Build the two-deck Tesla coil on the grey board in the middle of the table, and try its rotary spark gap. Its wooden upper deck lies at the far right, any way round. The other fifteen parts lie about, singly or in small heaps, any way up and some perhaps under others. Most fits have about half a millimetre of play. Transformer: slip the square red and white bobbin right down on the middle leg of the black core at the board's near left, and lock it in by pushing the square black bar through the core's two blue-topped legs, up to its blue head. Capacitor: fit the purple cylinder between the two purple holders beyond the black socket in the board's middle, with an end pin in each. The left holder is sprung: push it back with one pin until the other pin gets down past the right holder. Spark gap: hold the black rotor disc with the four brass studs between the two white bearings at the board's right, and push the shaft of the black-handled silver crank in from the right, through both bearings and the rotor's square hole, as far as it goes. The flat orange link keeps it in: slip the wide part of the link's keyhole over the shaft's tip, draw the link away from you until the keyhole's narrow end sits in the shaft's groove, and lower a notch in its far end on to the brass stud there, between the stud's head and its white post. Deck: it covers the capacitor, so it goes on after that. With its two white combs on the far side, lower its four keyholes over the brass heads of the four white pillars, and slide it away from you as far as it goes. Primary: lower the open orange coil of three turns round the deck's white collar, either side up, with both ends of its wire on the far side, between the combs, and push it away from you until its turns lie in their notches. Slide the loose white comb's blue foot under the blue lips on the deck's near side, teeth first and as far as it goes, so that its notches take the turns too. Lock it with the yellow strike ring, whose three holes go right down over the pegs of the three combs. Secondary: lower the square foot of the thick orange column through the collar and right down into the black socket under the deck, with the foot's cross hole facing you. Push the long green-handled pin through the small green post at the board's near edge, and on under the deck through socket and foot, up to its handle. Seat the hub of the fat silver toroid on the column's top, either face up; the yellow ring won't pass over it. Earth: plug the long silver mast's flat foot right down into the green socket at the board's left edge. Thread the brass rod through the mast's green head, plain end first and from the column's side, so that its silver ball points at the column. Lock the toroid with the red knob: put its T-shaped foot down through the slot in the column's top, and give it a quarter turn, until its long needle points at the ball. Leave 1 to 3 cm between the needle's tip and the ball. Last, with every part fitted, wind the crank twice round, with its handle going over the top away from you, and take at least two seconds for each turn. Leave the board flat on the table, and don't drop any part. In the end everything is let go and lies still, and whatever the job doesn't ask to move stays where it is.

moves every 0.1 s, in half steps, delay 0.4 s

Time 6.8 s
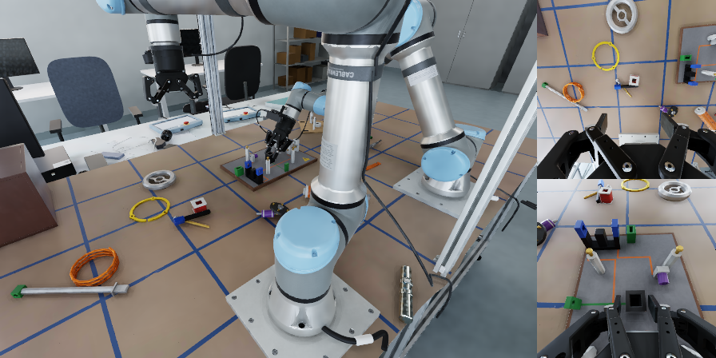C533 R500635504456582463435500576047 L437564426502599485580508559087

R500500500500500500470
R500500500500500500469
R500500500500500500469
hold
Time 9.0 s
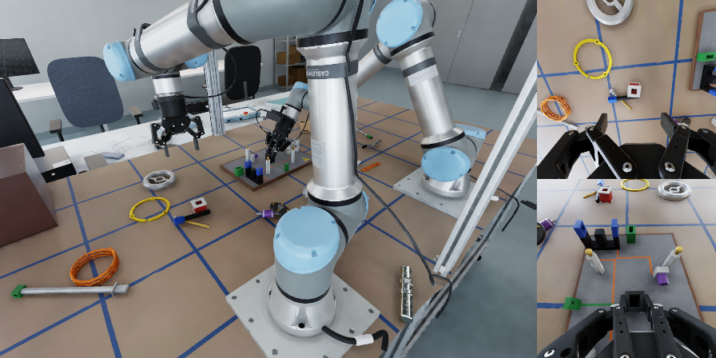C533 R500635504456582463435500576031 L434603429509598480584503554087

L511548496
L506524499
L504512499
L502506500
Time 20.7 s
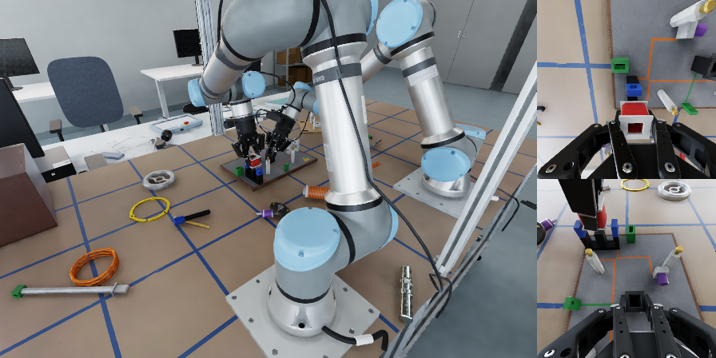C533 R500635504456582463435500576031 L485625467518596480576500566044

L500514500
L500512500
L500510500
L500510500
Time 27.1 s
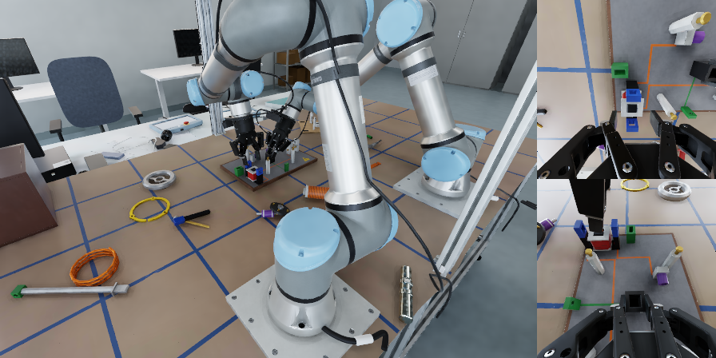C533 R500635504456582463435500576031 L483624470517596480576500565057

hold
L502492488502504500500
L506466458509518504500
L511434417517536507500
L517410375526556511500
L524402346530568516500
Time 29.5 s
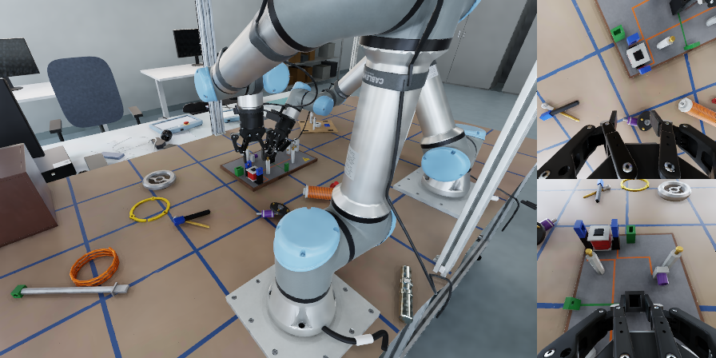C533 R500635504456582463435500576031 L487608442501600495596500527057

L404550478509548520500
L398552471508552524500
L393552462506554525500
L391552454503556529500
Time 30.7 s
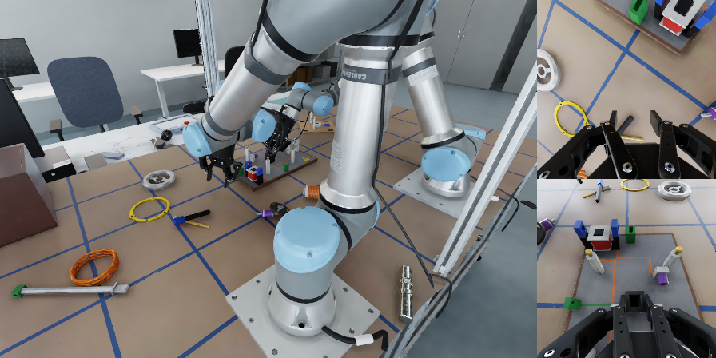C533 R500635504456582463435500576031 L453624430474596508591527468057

L442508414476544532500
L452504418476540530500
L461502424477536526500
L468500431479530525500
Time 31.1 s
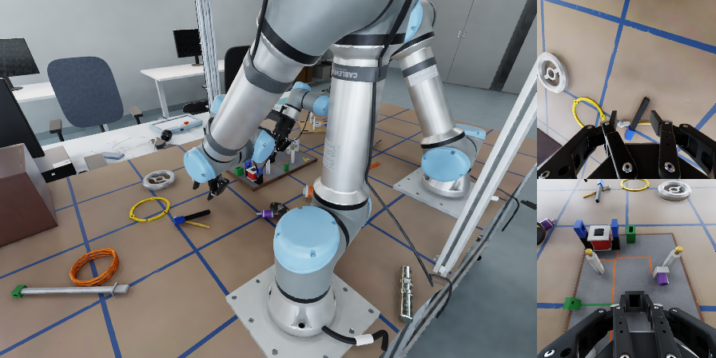C533 R500635504456582463435500576031 L443626419461592509576537447057

L474498440480526519500
L482498452485520516500
L488498465488514512500
L492498478493508507500
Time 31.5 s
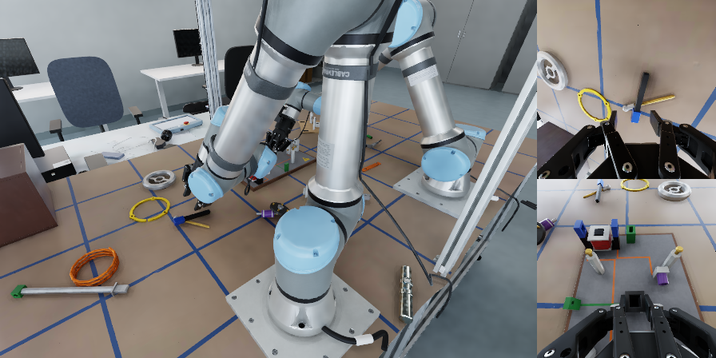C533 R500635504456582463435500576031 L438627410452587507561540432057

L496498489495504505500
L497500495
hold
hold
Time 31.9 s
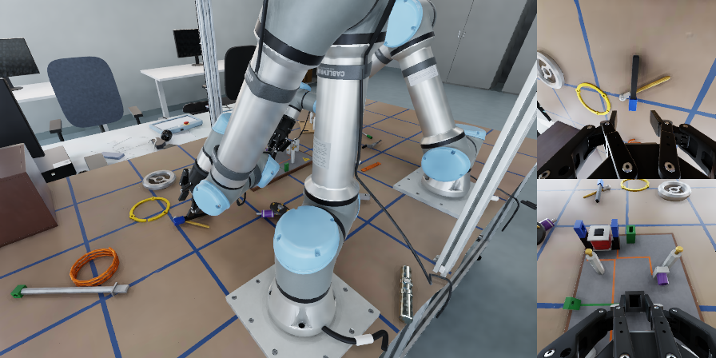C533 R500635504456582463435500576031 L436627404447584506553539425057

hold
hold
hold
hold
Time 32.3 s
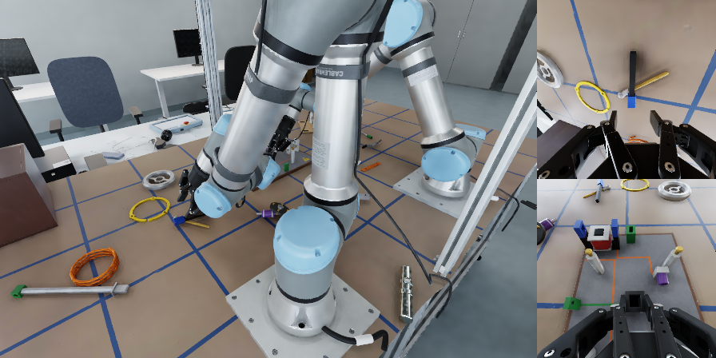C533 R500635504456582463435500576031 L435627403446584505552538424057

hold
L494510501500500498477
L486518501500500498477
L482526501501502496477
L475530502
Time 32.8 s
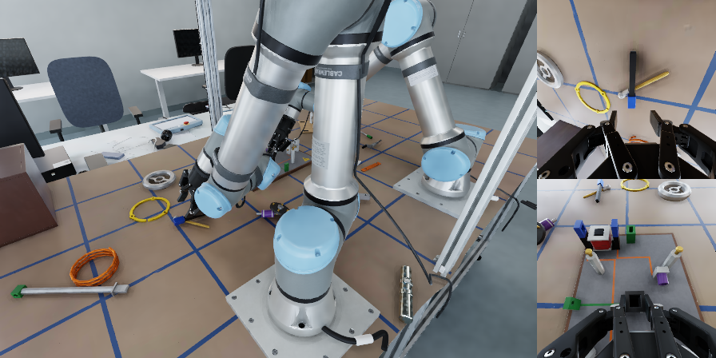C533 R500635504456582463435500576031 L435627403446584505552538424057

L477530502501502496488
L477530502
L480528500
L482526501
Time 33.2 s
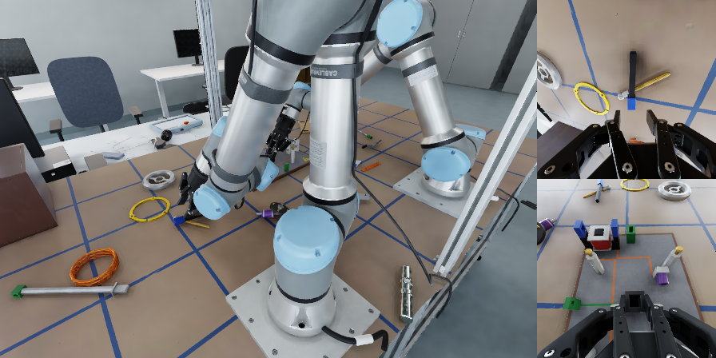C533 R500635504456582463435500576031 L434629404447584505552538423034

L482524501
L484522501500500498500
L486520501
L486518501
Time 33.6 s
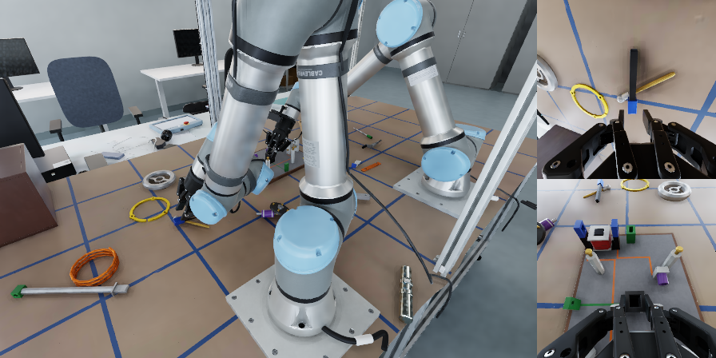C533 R500635504456582463435500576031 L432633404448585506552537423034

L488516500
L490514500
L490512500
L490510500
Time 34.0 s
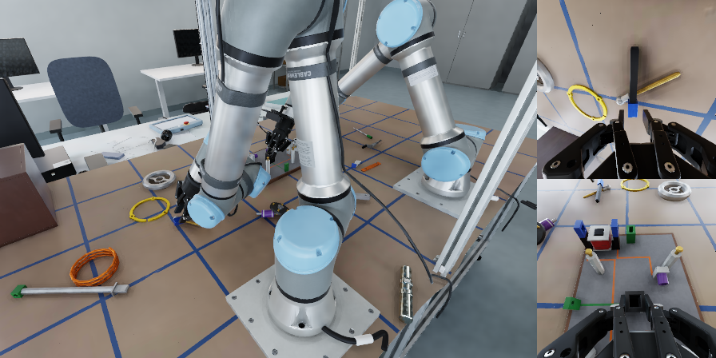C533 R500635504456582463435500576031 L430635404448585506552537423034

L492510501
L492508501
L492508501
L494506501
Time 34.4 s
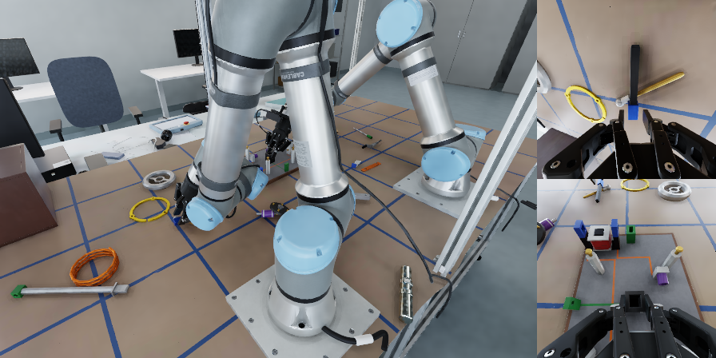C533 R500635504456582463435500576031 L429637404449586506552537423034

L494506499
L494506499
L494506499
L494506501
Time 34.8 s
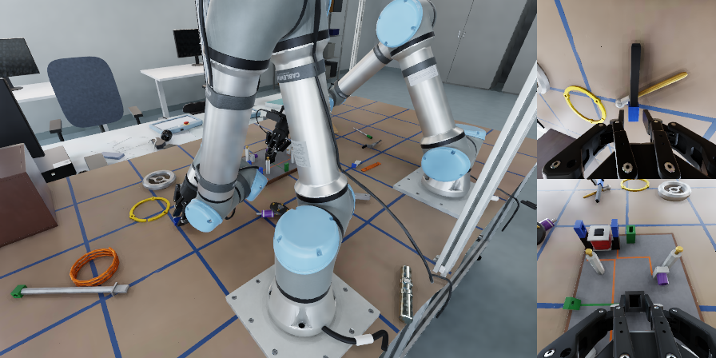C533 R500635504456582463435500576031 L428638404449586506552537423034

L492506501
L492506501
L492506501
L494506499
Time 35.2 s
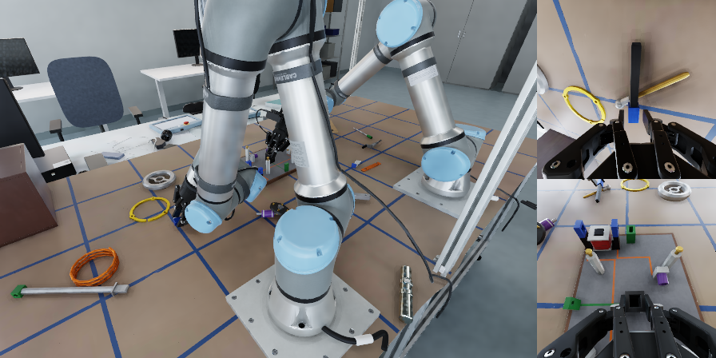C533 R500635504456582463435500576031 L428639404449586506552537423034

L494506499
L496504499
hold
hold
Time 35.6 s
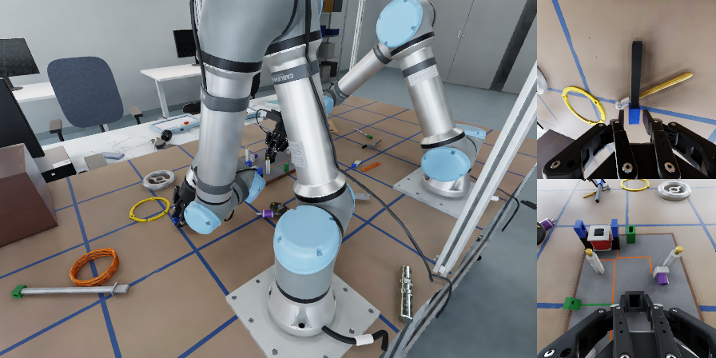C533 R500635504456582463435500576031 L427640404449586506552537423034

hold
hold
L498498500500500500465
L498498500500500500465
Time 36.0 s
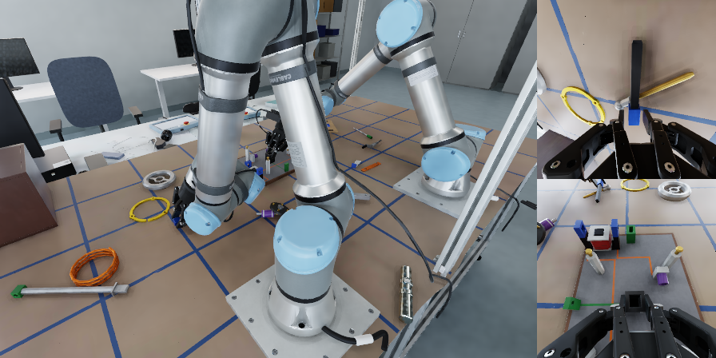C533 R500635504456582463435500576031 L427641404449586506552537423034

L500500500500500500465
hold
L500500500500500500476
L500500500500500500481
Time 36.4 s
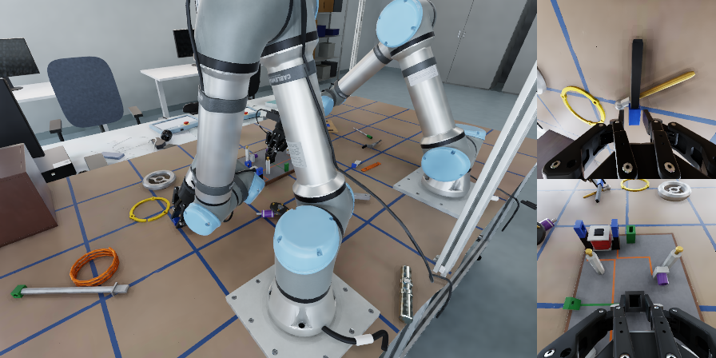C533 R500635504456582463435500576031 L426640404448585506552537423034

L500500500500500500481
L500500500500500500481
hold
hold
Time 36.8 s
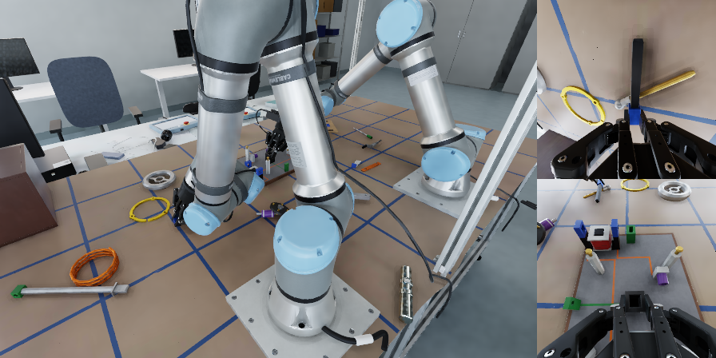C533 R500635504456582463435500576031 L426641404448585506552537423019

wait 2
L500488500
L500476500
L500472500
L500464500
L500460500
L500456500
L500458500
L500468500
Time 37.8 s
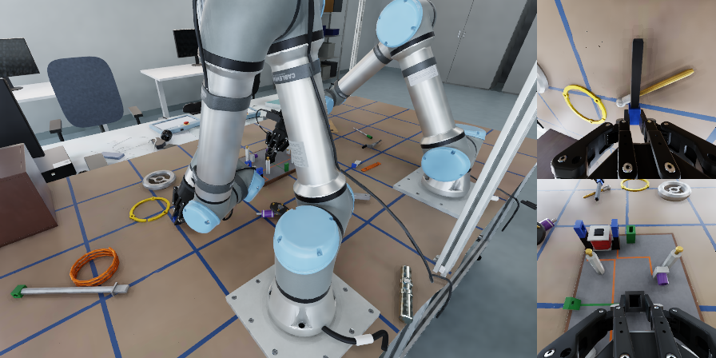C533 R500635504456582463435500576031 L426638404449586506552537423019

L500480500
L500488500
L500494500
hold
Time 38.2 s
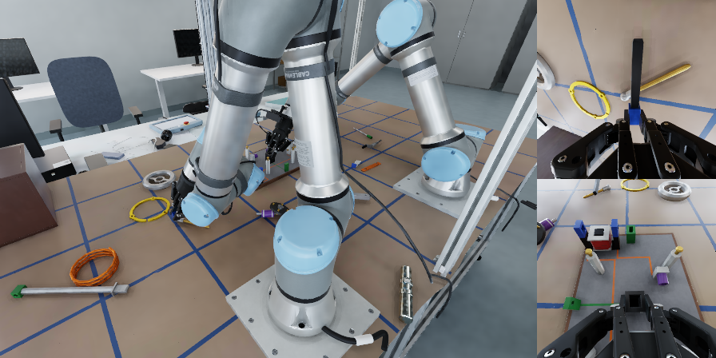C533 R500635504456582463435500576031 L427633404449586506552537423019

hold
hold
hold
hold
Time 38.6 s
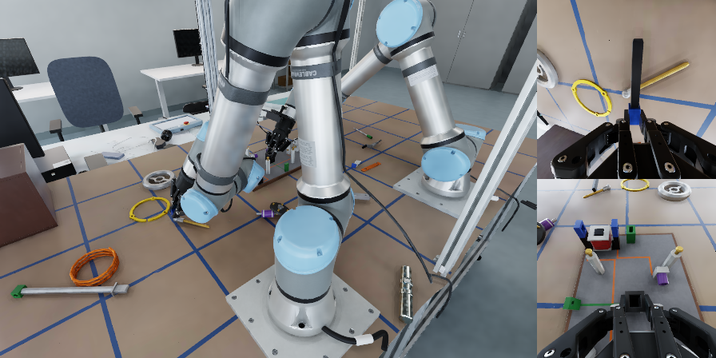C533 R500635504456582463435500576031 L427632404449586506552537423019

L502502502
L509502506505498497490
L518502511507492493490
L531504520512486490490
L546504527515480484490
L559504533518474481490
L574504538521468475490
L586504540521462471490
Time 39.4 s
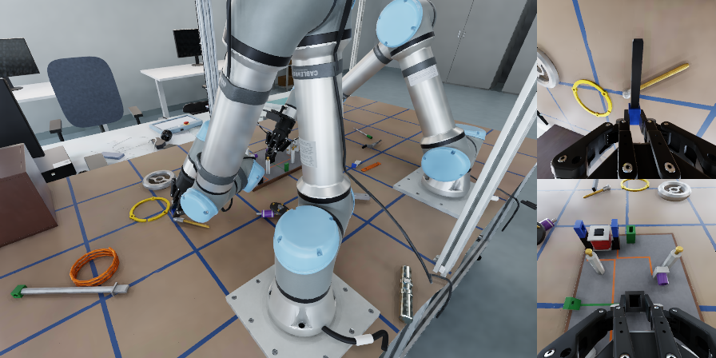C533 R500635504456582463435500576031 L428632405450586507554537425019

L600502543522456469490
L611502541522450467490
L621500538521446465490
L630498534519442463490
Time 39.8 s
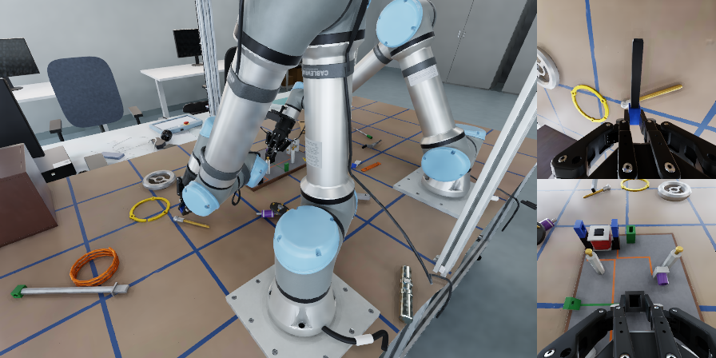C533 R500635504456582463435500576031 L435632409456590508566538435018

L637494527515438462490
L643492520511436461490
L646488512509436463490
L646486504505436464490
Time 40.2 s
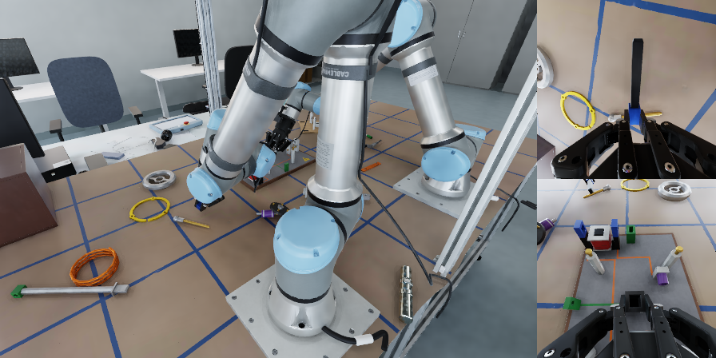C533 R500635504456582463435500576031 L448632414468594509582533454018

L645484498502436468490
L640482491498438469490
L635482486495440473490
L625482482493444474490
